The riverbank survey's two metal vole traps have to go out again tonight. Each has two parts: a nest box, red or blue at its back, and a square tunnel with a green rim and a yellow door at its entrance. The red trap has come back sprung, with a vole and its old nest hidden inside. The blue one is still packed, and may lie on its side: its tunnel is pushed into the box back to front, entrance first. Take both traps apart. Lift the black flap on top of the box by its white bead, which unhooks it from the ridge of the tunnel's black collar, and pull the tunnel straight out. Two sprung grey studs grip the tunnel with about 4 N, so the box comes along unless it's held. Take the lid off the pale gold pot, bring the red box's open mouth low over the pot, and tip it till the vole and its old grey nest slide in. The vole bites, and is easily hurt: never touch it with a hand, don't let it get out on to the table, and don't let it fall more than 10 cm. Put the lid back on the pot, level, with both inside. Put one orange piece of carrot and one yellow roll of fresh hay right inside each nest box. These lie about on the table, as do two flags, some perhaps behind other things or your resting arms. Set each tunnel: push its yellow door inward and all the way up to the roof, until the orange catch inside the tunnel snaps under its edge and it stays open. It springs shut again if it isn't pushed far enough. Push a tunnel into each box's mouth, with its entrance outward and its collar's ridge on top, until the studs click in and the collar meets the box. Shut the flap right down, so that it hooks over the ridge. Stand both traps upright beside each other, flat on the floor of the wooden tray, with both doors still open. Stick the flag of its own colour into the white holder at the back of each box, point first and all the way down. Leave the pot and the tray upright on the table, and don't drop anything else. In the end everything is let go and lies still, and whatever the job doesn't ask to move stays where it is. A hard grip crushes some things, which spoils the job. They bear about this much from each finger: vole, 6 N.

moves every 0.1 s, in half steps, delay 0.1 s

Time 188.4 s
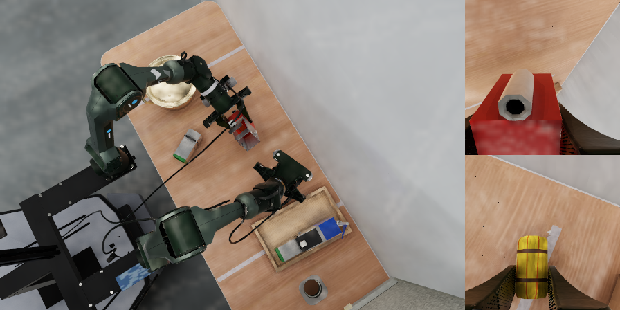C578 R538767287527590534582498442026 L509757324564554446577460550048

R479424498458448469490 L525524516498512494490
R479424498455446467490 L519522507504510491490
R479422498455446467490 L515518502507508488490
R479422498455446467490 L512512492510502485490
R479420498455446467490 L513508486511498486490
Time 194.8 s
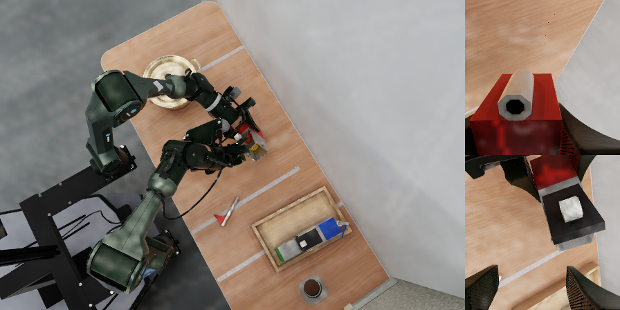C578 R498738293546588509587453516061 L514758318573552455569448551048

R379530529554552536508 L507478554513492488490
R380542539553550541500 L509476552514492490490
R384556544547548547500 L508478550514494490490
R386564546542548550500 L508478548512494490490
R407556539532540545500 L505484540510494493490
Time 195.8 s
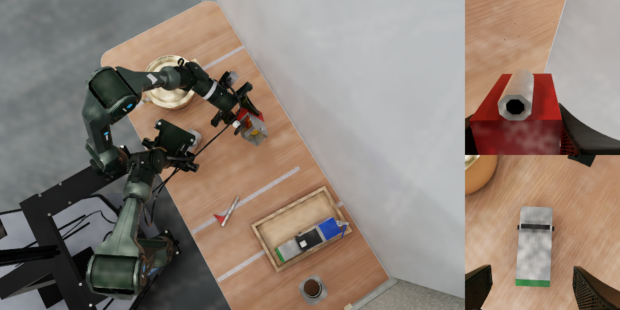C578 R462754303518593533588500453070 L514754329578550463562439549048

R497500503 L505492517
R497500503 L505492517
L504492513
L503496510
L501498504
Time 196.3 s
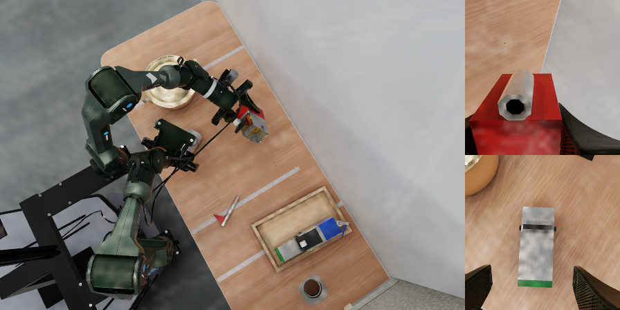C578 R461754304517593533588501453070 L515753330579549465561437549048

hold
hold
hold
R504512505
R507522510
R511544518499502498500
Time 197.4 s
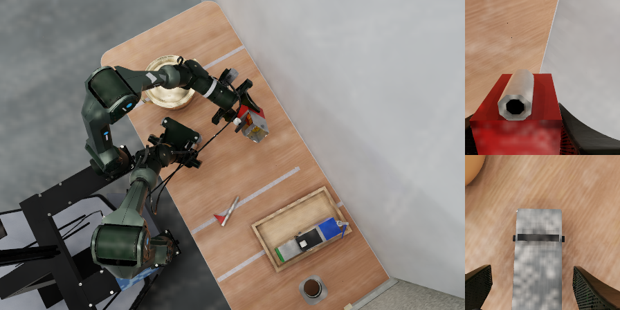C578 R463767309517593533587501451070 L515753331580549465560437549048

R514524511
R512516507
R511508501
R510502499
R510500497
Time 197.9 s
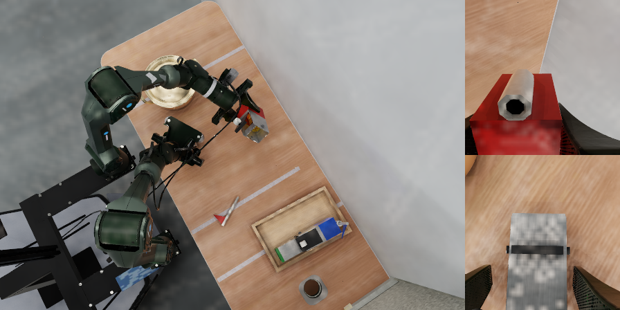C578 R464772311517593534587501451070 L515753331580549465560437549048

R510500497
R510500497
R508500498
R504500499499500498460
R502500499500500500460
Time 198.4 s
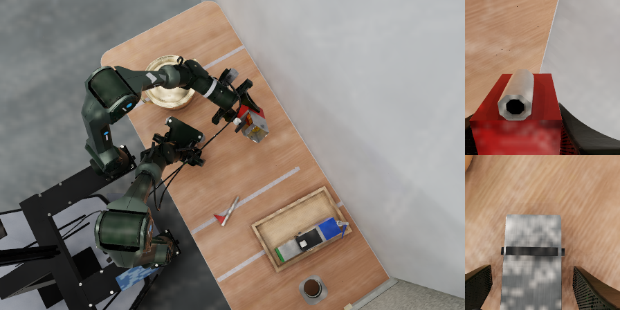C578 R465772311518592533587501451063 L515753331580549465560437549048

R500500500500500500460
R499500498500500500460
R499500498500502500460
R499500498500500500460
hold
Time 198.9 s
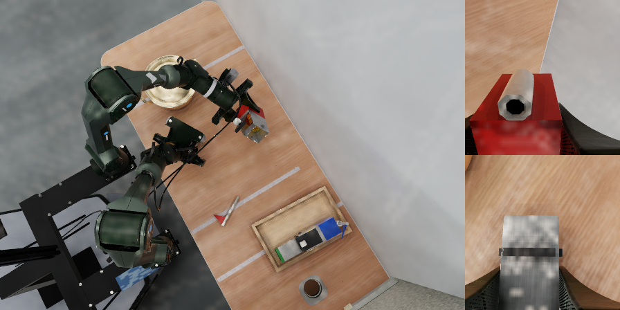C578 R465772311518592534587501451042 L515753331580549465560437549048

hold
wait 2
R500488500
R500474500
R511448495501498498490
R521426492505496494490
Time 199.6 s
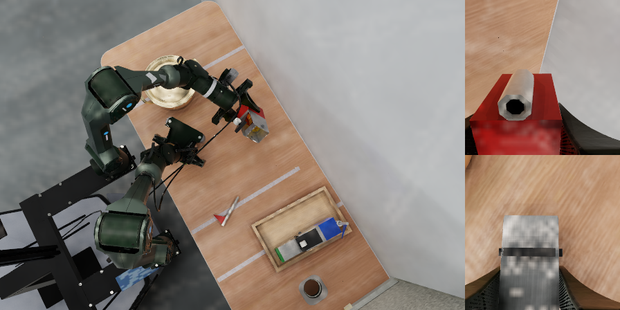C578 R465771310518593533587500451042 L515753331580549465560437549048

R549410475510484483490
R571404458513474471490
R590410436503466460490
R596420420492462450490
R599426425477460444490
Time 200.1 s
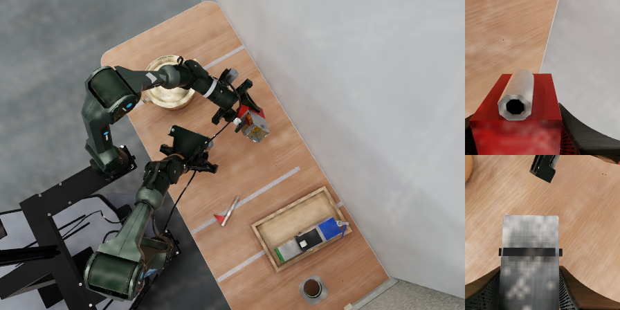C578 R478754301528587540592487464042 L515753331580549465560437549048

R602430437470460440490
R615432465466458439490
R626428488468456439490
R636428515472454439490
R641436532476452440490
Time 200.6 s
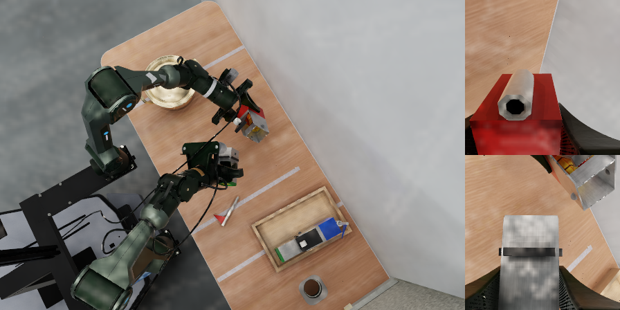C578 R500743290550581532586448497042 L515753331580549465560437549048

R617448537486458452490
R593456533493466460490
R555466526499480475490
R531472520502490485490
R515474516504494493490
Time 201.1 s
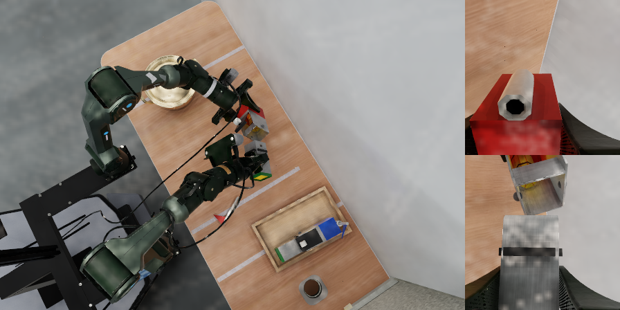C578 R518738293561571536568430522042 L515753331580549465560437549048

R512476513505498494490
R510478514505498496490
R510478514507500496490
R507482510506500498490
R504490507
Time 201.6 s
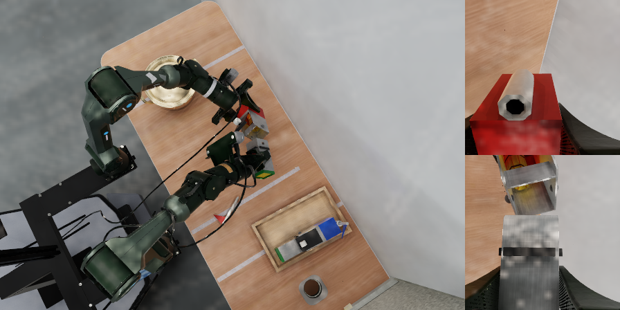C578 R520736294562569538566428524042 L515753331580549465560437549048

R503496503
hold
hold
hold
hold
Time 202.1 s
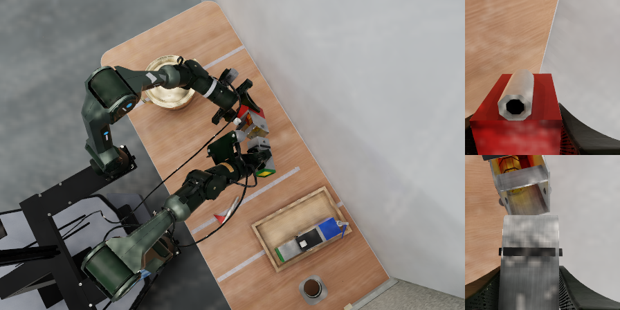C578 R520735295562569539566428523042 L515753331580549465560437549048

R498504509
R497508518501502502490
R494508529
R493506533
R494504523
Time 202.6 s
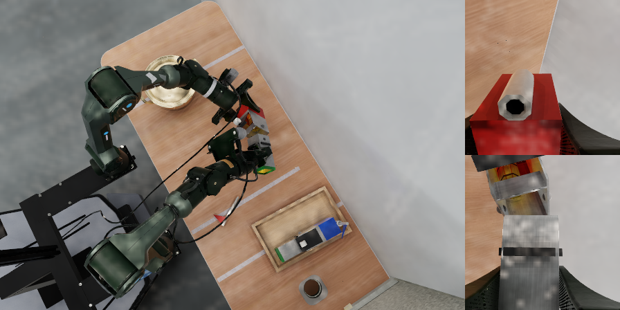C578 R520736298561569539567429521042 L515753331580549465560437549048

R496504509
R493512496
R486518487
R486518487
R487514491
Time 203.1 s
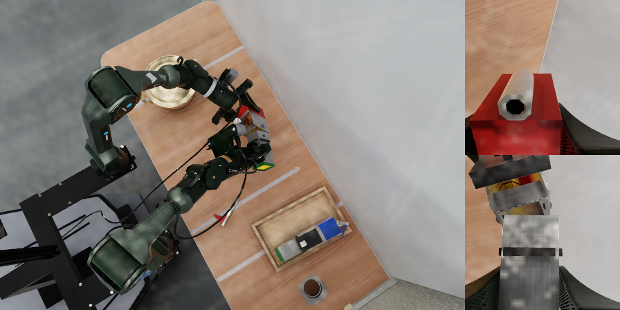C578 R520738299562569538567429520042 L515753331580549465560437549048

R491504496
R491504498
R501514496
R513522494
R511520495
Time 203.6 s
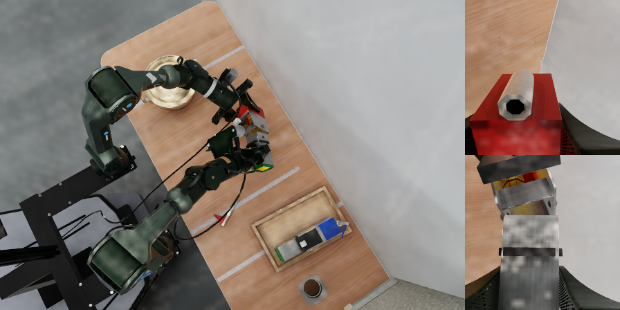C578 R520739299562568539566428520042 L515753331580549465560437549048

R508518493
R504514493494500500490
R504512493492502500490
R505510494485502500490 L501498496
R505508496481500499490 L501498496
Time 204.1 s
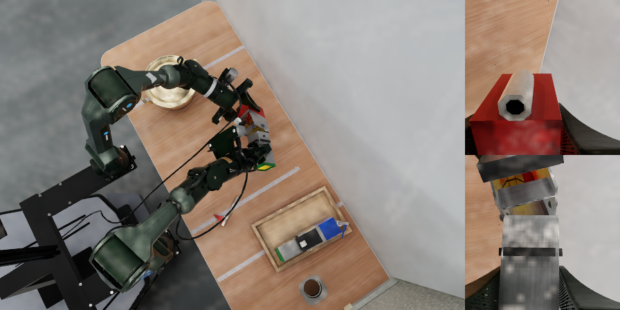C578 R521740300562568540565427522042 L515753331580550466560437549048

R505506496477500498490 L501496496
R505506496477502498490 L501498496
R501508496475502501490 L501498496
R499508496475500501490 L501498496
R498508494478500502490 L501496496
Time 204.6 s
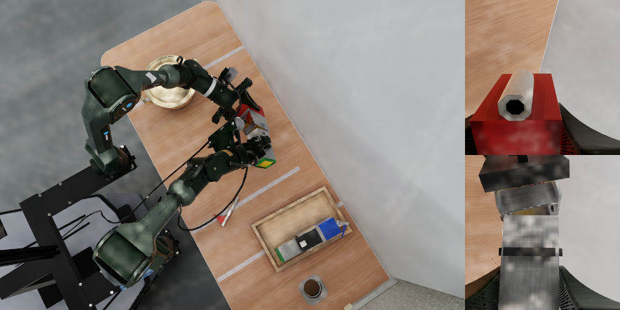C578 R521739302562571533563429531042 L515753332580550467560437550048

R496510495482500503490 L499498496
R497512497482500503490
R500514500482498503490
R501514502480498502490
R499514502478496502490
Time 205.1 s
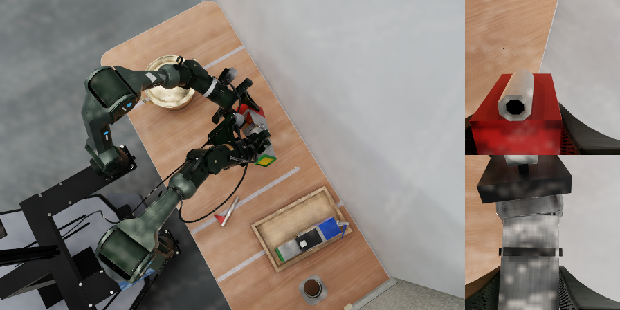C578 R521738303562574528563433539042 L515753332580549466560437550048

R497514505478496502490
R497516505478496504490
R495520512485494504490
R494524521488494503490
R491528528491492505490 L501498496
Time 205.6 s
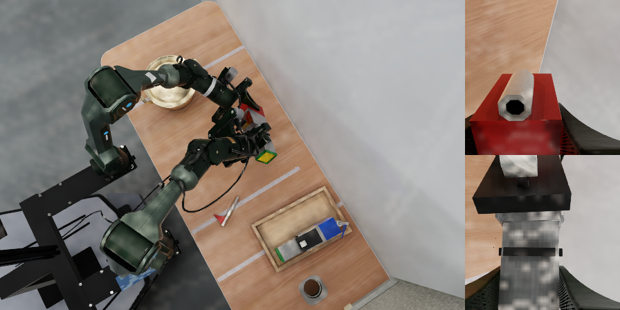C578 R521738305561576523562437546042 L515753332580550467560437549048

R491530532493492506490 L502498493
R489526528493494504490 L503494489
R486524525492498502490 L504492484498506499490
R484520525491502498490 L504490484497506497490
R483518528489504497490 L504490484499506496490
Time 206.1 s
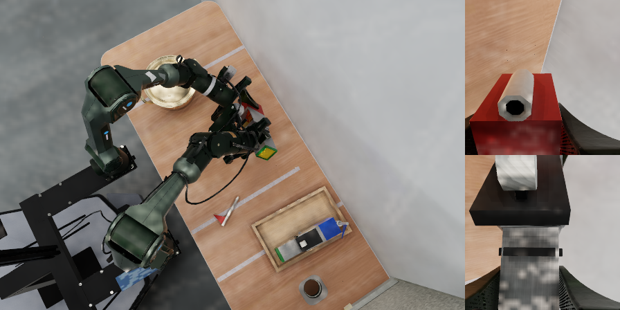C578 R521739307560577519562439550042 L514755334580551469560437550048

R485516527491506496490 L504490486499504496490
R485512527490506495490 L503492489
R489502514494506495490 L503496495
R493494504499504496490 L501496498
R496494499
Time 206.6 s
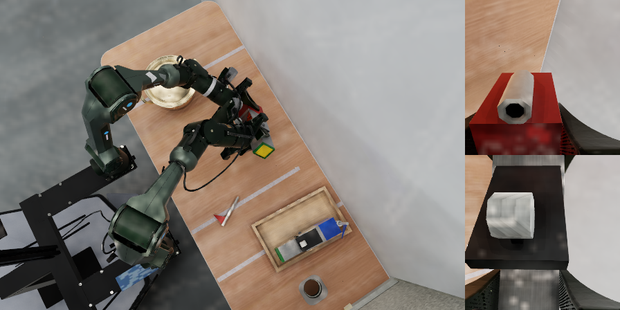C578 R520739308564576509563441550042 L515754332580550466560437550048

R496492495
R495496497 L499502504
R496500501 L498506507
R495504506 L496510509
R495504506 L497510511
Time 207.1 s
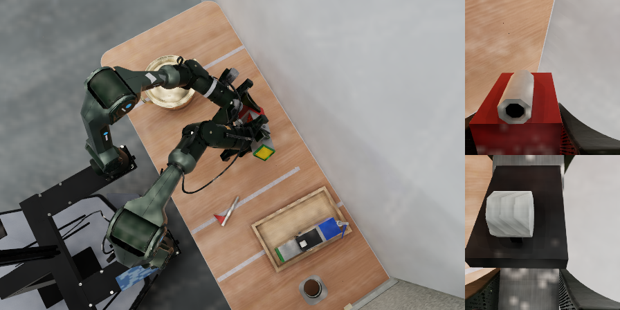C578 R520737306565575509563440550042 L515752330580548465560436549048

R495504506 L497510511
R495504506 L496510509
R495504506 L496508509
R495504506 L496508509
R497502505 L498508507
R497502503 L499506504
L499506504
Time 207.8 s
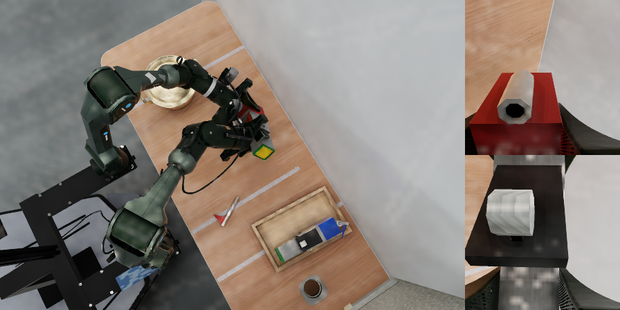C578 R520738307565575510562440550042 L515752331580549465560436548048

L499506504
L499504504
L499504504
L499504504
L501504502
L501504502
L501504502
L501504502
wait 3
R498500501500500500517
R500500500500500500517
R500500500500500500514
R507500490 L499498502
R510500485498506499500 L499494502
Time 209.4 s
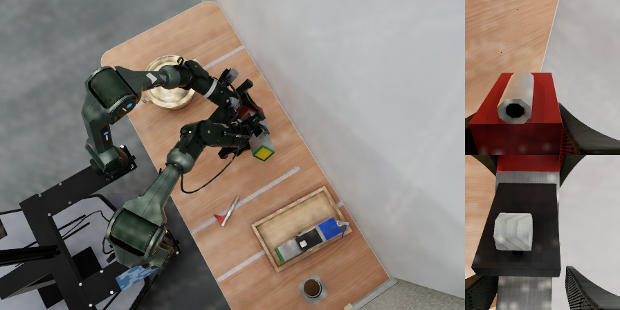C578 R519738309564575513561439550057 L515753331580550466560437548048

R509500487498506499500 L499494502
R507500488 L499494502
R496486487498504499510 L499494502
R483472486498502499510 L501494502
R464458477503488497519 L496496495495500504490
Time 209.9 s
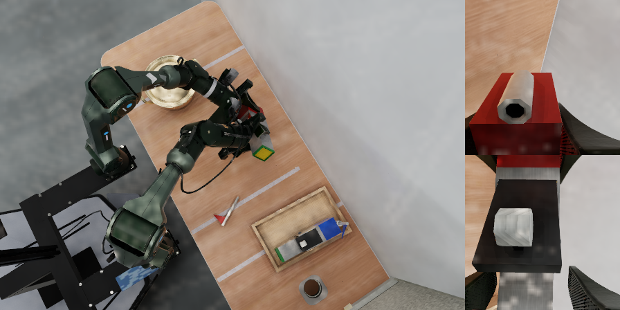C578 R519737308565575511562439550064 L515753331580550466560437548048

R450450471507476496515 L495498489490498507490
R445466462513454488512 L491500476480494516490
R447480459517440480506 L486500467473492522490
R450490463518430470508 L483502457467492528490
R455486467520428461505 L482504453463490531490
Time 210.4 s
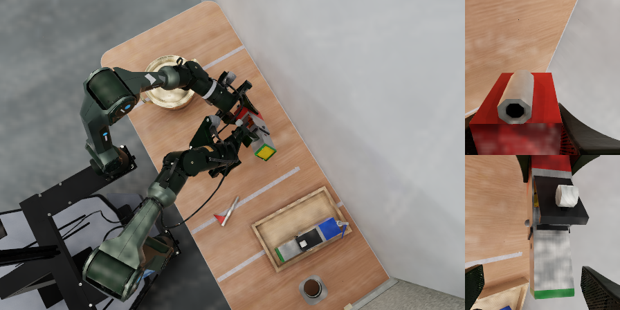C578 R510731299565569531546432557087 L513754328576553463563448558048

R459484481516430454508 L481506449462490534490
R462482492512430449506 L481504447462490534490
R473488506503430447507 L478504446461490536490
R481496514495430447505 L478504446459490537490
R502512514491432455500 L478504446459488537490
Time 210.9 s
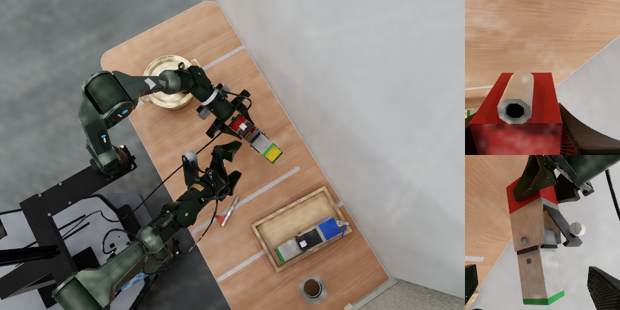C578 R504729293560546566494421561098 L509755319567559455566482573048

R516532512487432462500 L479504448461488536490
R520544505489440476500 L481504456469492528490
R520538498496452485500 L486502465475494522490
R513516500502470491500 L491500478487498512490
R503504503503484495500 L496500487493500506490
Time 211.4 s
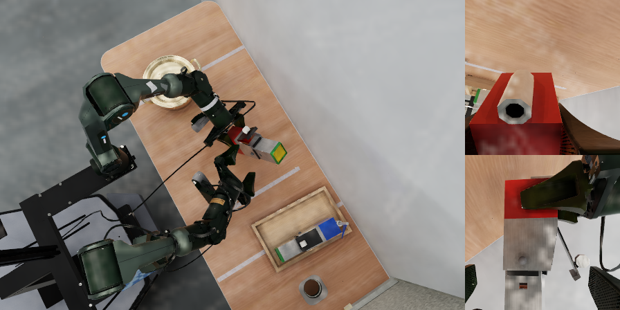C578 R509736294539542582457430557099 L506756311558561446560513579048

R498496507503492497500 L498500492
R499496504 L498500492
R501496504 L498500494
R501496504 L498500494
R499496504 L498500494
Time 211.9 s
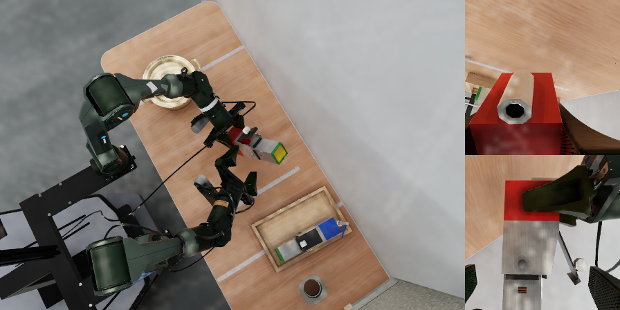C578 R509737294536541584453430554099 L505756310557560445560515579048

L499500496
hold
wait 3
R510512526
R518524553
R524528562
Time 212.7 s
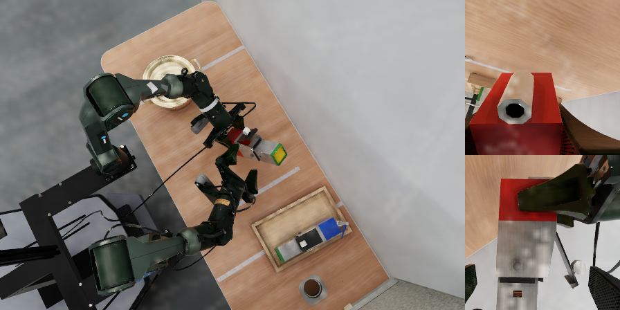C578 R509737296534540585452430553099 L505756309557561444560515578048

R526526555
R520516532
R512508513
R505504503
hold
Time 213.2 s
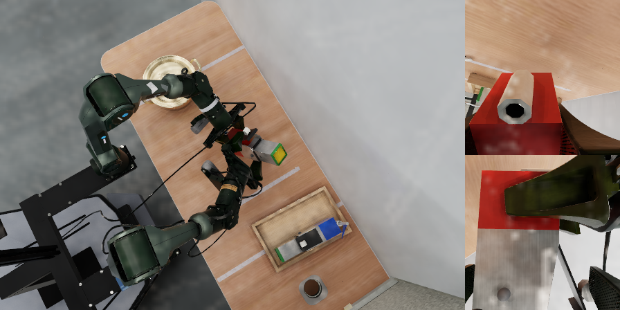C578 R512741305535540585452430552099 L505756309557561444560515578048

R503508497500502500476
R507512494500502500476
R508514491501500502463
R506510492501500502473
R499504496502498501486
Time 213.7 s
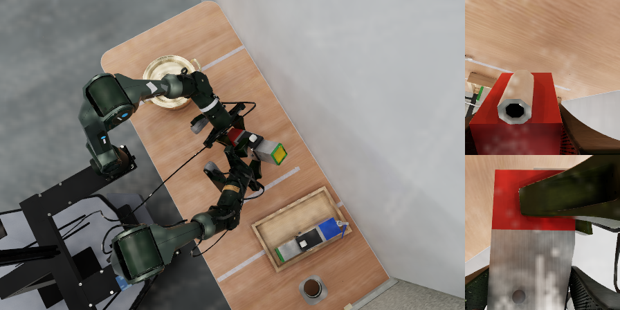C578 R514743304536541584453430554063 L505756309557561445560515579048

R496500499502498499488
R496498499502498499488
R496498499502498499488
R496500499502498499514
R496500499502498499514
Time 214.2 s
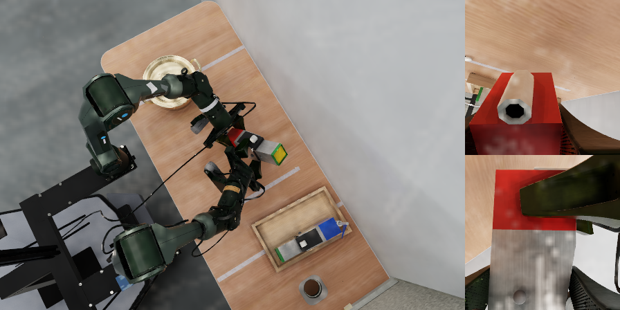C578 R514743304536540584453430554064 L505756309557561445560515579048

R496500499502498499510
R497504497
R497506497
R499504498
R491494478
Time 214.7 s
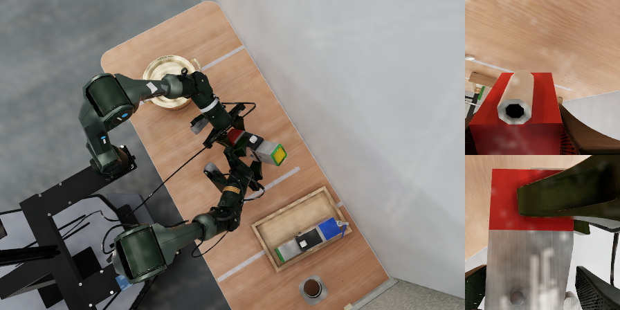C578 R514743304535539585452430552075 L505755309557560444560516578048

R483484457
R476476445
R473470443
R481476464
R489486482
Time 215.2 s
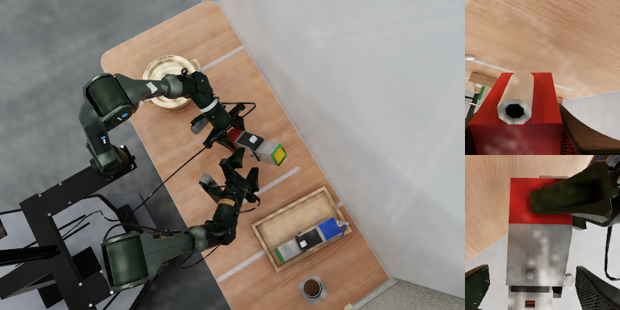C578 R511740295535540585452430553075 L505755309557560444560516578048

R494492495
R498492499
R498492501
R498494501
R500496500
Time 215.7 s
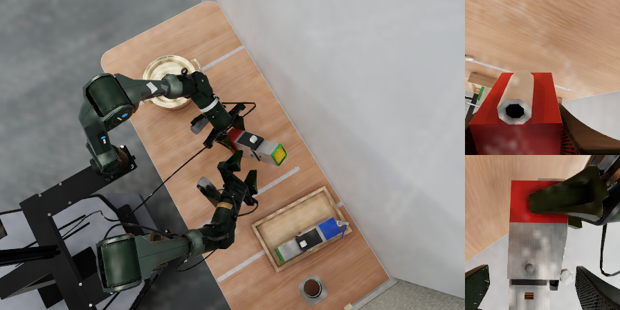C578 R510739293535540585452430552075 L505756309557560444560516578048

hold
hold
R492502502497496497494 L504502513508506491490
R484506503494490493494 L507502525518512484490
R475510501490484488484 L516504547533522470490
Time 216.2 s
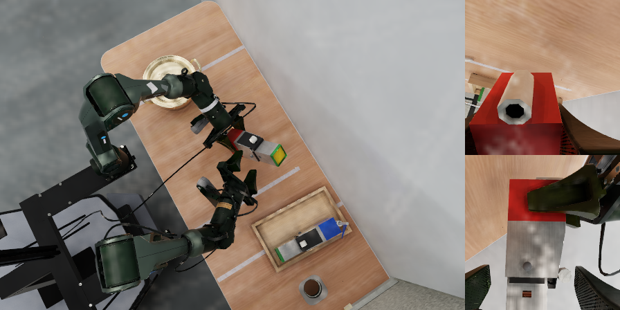C578 R510739293535540585452430552072 L505756309557561444562513577048

R468514499489478484486 L523502566543528456490
R473510493493478483480 L527500580550534450490
R480508489496478485485 L528500581553536447490
R490502493498480486480 L528496581553538445490
R494500495499482488486 L527496578553540445490
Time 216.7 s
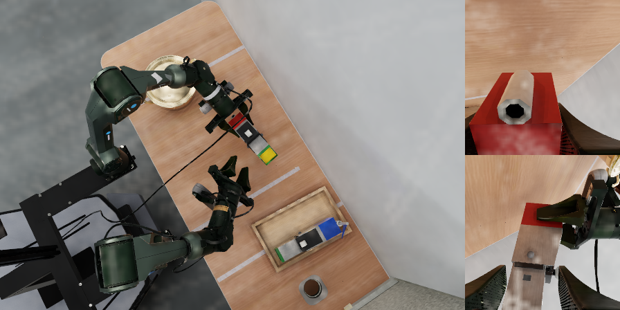C578 R505740292527540587439437548041 L510758323563559450575472560048

R505492511500482487493 L526494574551538446490
R515482523502480487500 L527492571549538446490
R518480532502482487500 L521490558539532455490
R515482537500484487500 L518490547531526464490
R508490527500490492500 L512488526517514478490
